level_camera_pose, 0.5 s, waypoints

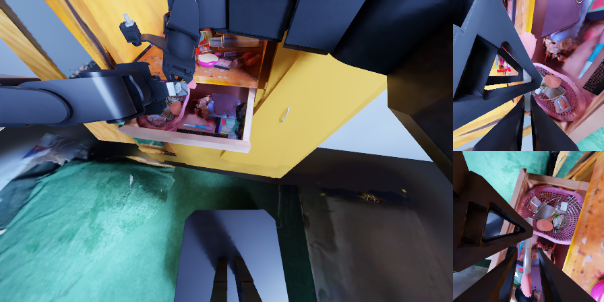R -142 217 339, -42 91 0, -15 -7 99, 34. L -179 216 327, 7 47 88, 7 88 -47, 9. Base. Camera 247, 0 87 50, 100 0 0
R465554335458591500485493599034 L455554332507547588507588453009 B500500500

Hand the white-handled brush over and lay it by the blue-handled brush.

R464555335458591500486493599000 L455554332507547588507588453000
